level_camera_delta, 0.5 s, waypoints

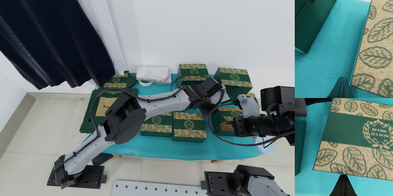R 327 502 199, -3 92 38, 99 -1 11, 0. L 296 571 320, 68 71 20, 24 4 -97, 0. Camera 623, -2 83 55, 100 3 0

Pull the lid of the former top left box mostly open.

R499510495495500501500 L504501499501501499500
